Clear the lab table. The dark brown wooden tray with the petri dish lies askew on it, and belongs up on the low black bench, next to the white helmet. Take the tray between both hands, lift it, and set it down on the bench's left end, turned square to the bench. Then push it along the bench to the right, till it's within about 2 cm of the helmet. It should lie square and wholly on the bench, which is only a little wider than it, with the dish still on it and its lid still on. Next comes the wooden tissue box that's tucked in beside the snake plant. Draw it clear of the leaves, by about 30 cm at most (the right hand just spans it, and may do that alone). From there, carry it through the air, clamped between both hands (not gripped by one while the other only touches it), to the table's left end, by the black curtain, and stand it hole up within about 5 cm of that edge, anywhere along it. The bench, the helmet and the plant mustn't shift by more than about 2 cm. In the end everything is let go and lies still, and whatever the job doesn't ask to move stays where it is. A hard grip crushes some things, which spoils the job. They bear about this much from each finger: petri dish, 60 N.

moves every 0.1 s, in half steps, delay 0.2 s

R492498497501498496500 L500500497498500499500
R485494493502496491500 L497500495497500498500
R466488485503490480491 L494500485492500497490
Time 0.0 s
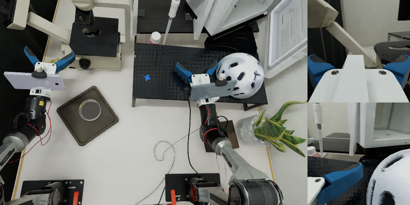C574 R559667339492508599599494509143 L424669344506498600600506494143

R452480480505486471491 L492498478491500493490
R439472474507482462487 L490496471487500490486
R431470471508480458491 L488498467486500489490
R427474467508480455487 L490500464483500489485
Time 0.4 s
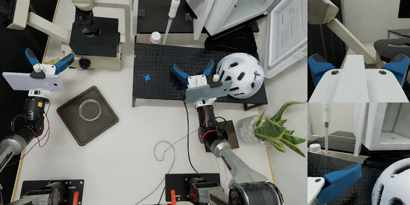C574 R553666337486508599597481515130 L423670341506503600600503494129

R427476467509480453490 L493502461483500489489
R429480467509480453486 L494504459482500491485
R434480468511480455490 L495506458482500491490
R435482469509480456487 L496508456482498491485
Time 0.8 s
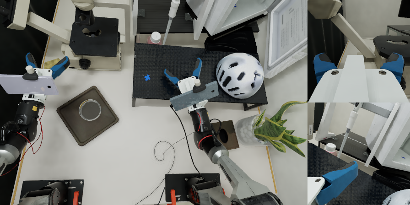C574 R541663332476509597586456526112 L423671335507512599600497494110

R435482469509480456491 L498510455482498491489
R434484470511480455486 L498512455482496491484
R434482470512480456490 L499512453482496491489
R436480475512478456486 L499514453483494492485
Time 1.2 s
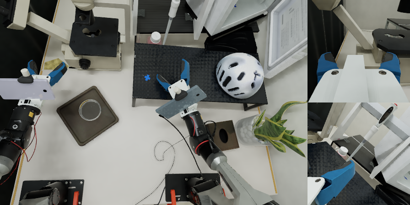C574 R530662326466513593569436534094 L423672328507522597600492494090

R437478476514478457490 L501516454483494492489
R437480476514478457487 L502516456483494492484
R437482473515478456491 L501516457483492492489
R437484473515478456486 L501516457483492492485
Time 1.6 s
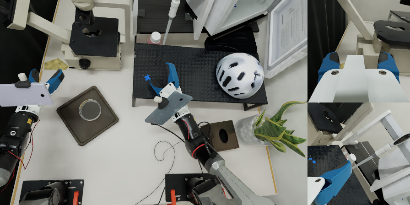C574 R519662322458518589547421538076 L422675321505531595599488499069

R442486474514478457490 L501518457485492493490
R443488475514476457486 L500518459485490490487
R444490474515476458490 L500518462486490492491
R444492474515476458489 L499518463487488490492
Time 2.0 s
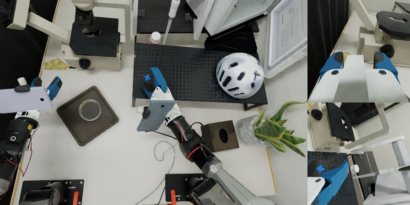C574 R509662317451524584521410539058 L422678314502539592599486504051

R446494475515476458493 L500518464487486490500
R449498474514476460493 L499518466489486491500
R450502476512474459500 L498516468489486494500
R450508476512474459500 L497516469491484495500
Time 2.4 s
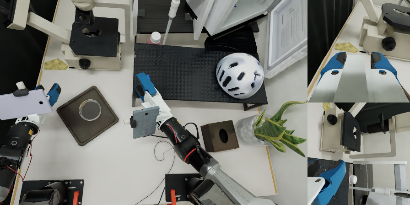C574 R500662313446531578495406533045 L422680309499546589598482511044

R452514477514472457500 L495516471491484495500
R455516477514472457500 L494516472491484493500
R456518478512472459500 L494518475491484493500
R457520476512470459500 L497518475492484494500
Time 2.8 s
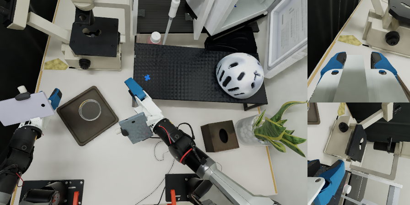C574 R492665308442540571470408526044 L422683304494551586596481519044

R459520478512470459500 L497518475493484492500
R462524477514470460500 L497518475493484492500
R463524479515468458500 L497518475493484492500
R467528481515466458500 L499518476494484495500
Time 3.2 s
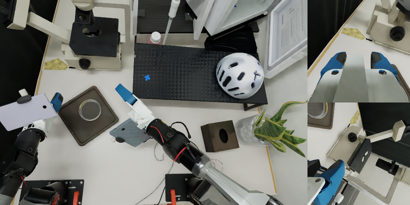C574 R486670304441549564447416516044 L423686301489555583594478526044

R468528482514466460500 L497520478494484495500
R472530483513466462500 L497520478494484495500
R474532484513464462500 L499522479494482495500
R477536484510462465500 L500524477494484495500
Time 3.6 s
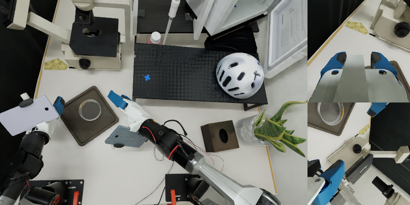C574 R481675301442559557429430499044 L424689297486558580591476534044

R477538484512462466500 L500526477495482496500
R482542488511462467500 L500528477494484498500
R486544492511462467500 L500528477494484498500
R491546495511460467500 L497528478494484498500
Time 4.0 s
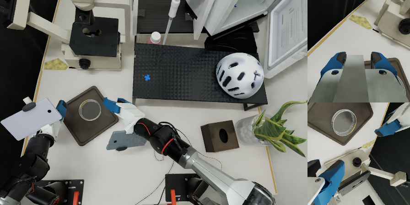C574 R477683298443568547419445481044 L426693294482561577588474541044

R494548498509460469500 L497530475494482501500
R500548500508462471500 L497528475496484502500
R502544501506464474500 L496524476496484502500
R503534502505472481500 L494518482498486503500
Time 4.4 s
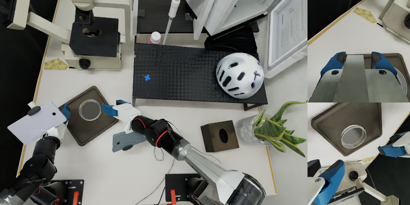C574 R476692296447576538417461461044 L428697290478563574584474547044

R502528504504476485500 L491514485498488503500
R503522505503480490500 L490512487499490502500
R503518505502484491500 L489510488500492503500
R502512504502486494500 L490510490499494504500
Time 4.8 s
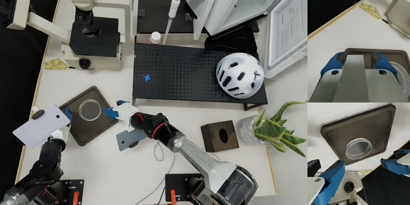C574 R476699296450581531420470449044 L428700288474564572582475552044

R502510504502488494500 L490508490499494504500
R501504506502490497500 L489504494499494504500
R501504506502490497500 L489504494500494503500
R502506507502490497500 L489506494500494503500
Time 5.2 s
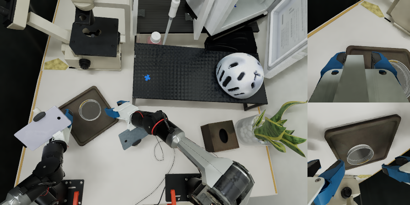C574 R477702296451582528422473443044 L428701287473564572581475553044

R502506504501490496500 L491506493500494503500
R502502504501494498500 L489502494499494504500
R499498504 L490500497499496504500
R499494504 L488500498
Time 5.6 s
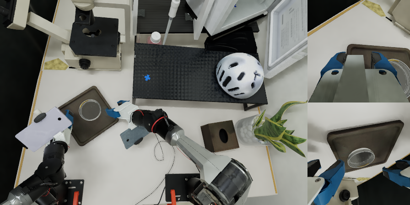C574 R477704296451583526424475440044 L429702286472564571580475554044

R499496504 L490500500
R501496506 L490500500
R501496506 L491498498
R499496504 L493498499
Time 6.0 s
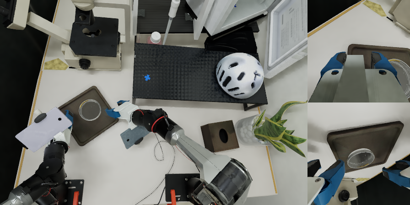C574 R477704296451583526425474440044 L428702286471564571580476555044

R499496502 L497498500
hold
hold
hold
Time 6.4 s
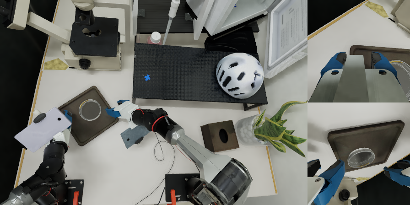C574 R477703297451583526425475439044 L427702286470564570580477555044

R497506500 L499508502
R492516501 L498518503
R487530500500498500500 L495534503501498498500
R482538503 L496548502
R485528506 L500538500
R488526503 L504536501
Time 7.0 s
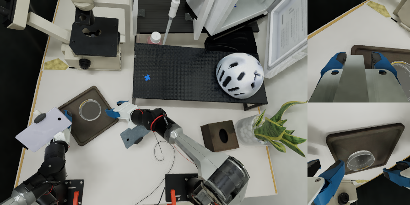C574 R476707296451583525425474439044 L426706286468564570579477557044

R488526498 L506534502
R492524497 L506528502
R495524496 L507526501
R497520498 L506524499
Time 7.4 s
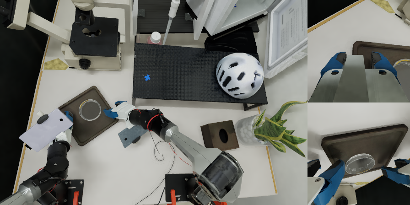C574 R474711297450583525425474439044 L426710287468563570579477557044

R499522494 L504524498
R503528492 L502522497
R506532489 L502524497
R507534488 L504522495
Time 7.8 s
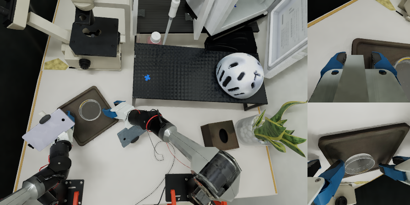C574 R473711298449582527426474438043 L426713287469563571579476556044

R508536486497498495500 L502522494
R510538485495500493500 L502526488
R511538483495500493500 L500526487494502501500
R511538483494500495500 L500526484492502501500
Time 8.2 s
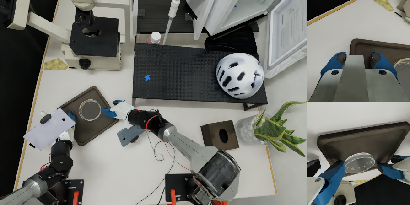C574 R472711298448581528427474437043 L427713289469562572579474556043

R511538483494500495500 L501526483492502501500
R512538482492500494500 L499526482492502501500
R513538480492502494500 L499524482493500499500
R513538480492502494500 L499524482493500499500
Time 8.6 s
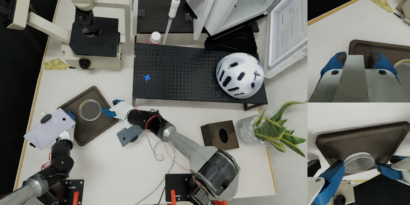C574 R471711299447580528427474437043 L427713289468561573579474556043

R515536481492502494500 L501522483493500499500
R514534483492500494500 L501522483493502499500
R515534481492500494500 L501520483493502499500
R515534481492500494500 L501520483491502498500
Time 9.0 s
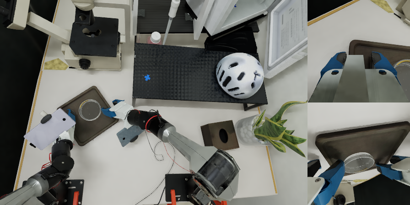C574 R471711299447580529427475437043 L427713289468561573579474556043

R512532482492500494500 L501520483491502498500
R512532482492500494500 L501522483491502498500
R512532482492502494500 L500520484493502499500
R514532483492500494500 L500516487493500499500
R514532483492500494500 L500516487494500498500
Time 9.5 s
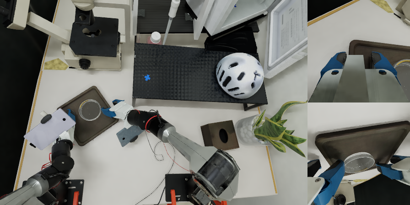C574 R471711299448580529426475437043 L427713289468560573579474556043

R512532482492500494500 L500514487
R512532482492500494500 L502514488
R512532482492500494500 L502514488
R512530482492498494500 L502514488
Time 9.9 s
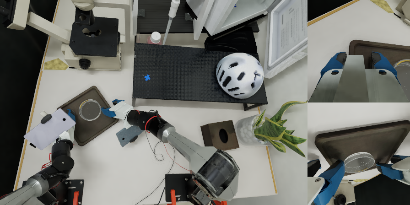C574 R471711299448580530426475438043 L427713289468560573579474556043

R512530482492498494500 L502514488
R512532482492498494500 L502514488
R512530482492498494500 L502514488
R512530482492498494500 L502514488
R512530482492500494500 L502514488
R514530483491500495500 L502516488
R512530482491500495500 L502520488
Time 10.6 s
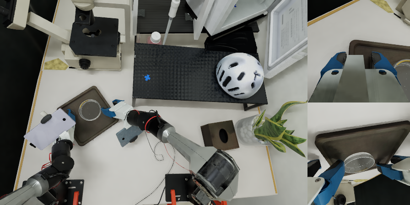C574 R471711299448580530426475437043 L427713289468560573579474556043

R512530482491500495481 L502518488494500498480
R514532483492498494481 L502518488494500498480
R509528479491498495490 L500518487494502501490
R507526475492496497500 L504516485492504501500
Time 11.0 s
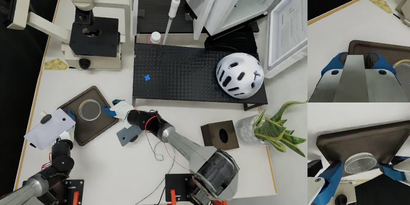C574 R472712300449580531425476438025 L426713289468560573578473556026

R506526477492496497500 L504514485493504499500
R507524478492496497500 L504514485493504499500
R507524478491498495500 L504516485493502499500
R507524478491498495477 L504518485492502501476
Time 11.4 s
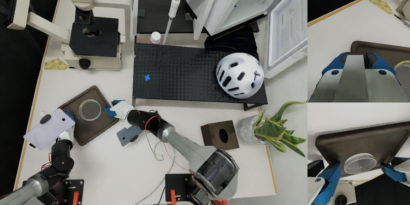C574 R472712300448580530426476438024 L426713289468560573579474556025

R507524478491500495477 L504516485493502499476
R511520486494498495489 L507512485491504498489
R500500500500500500489 L500500500500500500490
R500500500500500500489 L500500500500500500490
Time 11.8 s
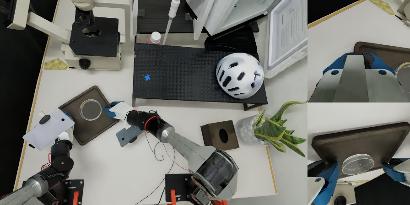C574 R471712299448580529425475438013 L425713289467560573578474557012

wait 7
R500496497 L498496499
R498492496 L500492497
R496480492496498499490 L500480497494502501490
R496468489 L501468496494504501490
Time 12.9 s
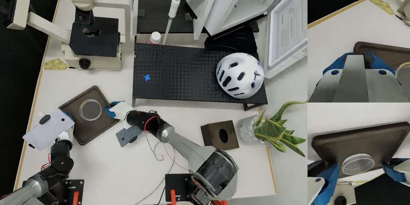C574 R471712299449581529425475438013 L425713289467560573578474557012

R500446487494500498490 L507446498494506501490
R499424489 L508422503499506502490
R502394494503504500490 L508394509504506501490
R500364503511504506490 L505372517509504502490
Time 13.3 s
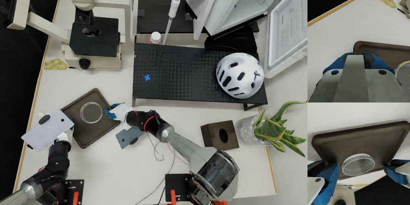C574 R474712294453585523424473441012 L427712284471567568580478556011

R504340508517508508490 L507354526513506503490
R510332510518512509490 L513348531513508503490
R521334512515516510490 L524350537512512502490
R530338514515518510490 L533354542513514500490
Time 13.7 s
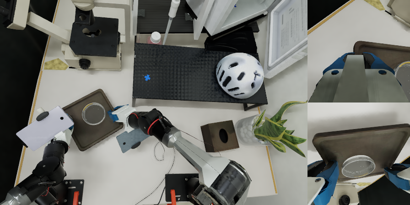C574 R478699291457587524419475447011 L432697285476568569584479550011

R541346520517520511490 L543362552511518499490
R547354525517522511490 L552370560511520499490
R550370530517520511490 L555388562511518499490
R548380533517518511490 L555400562512516497490
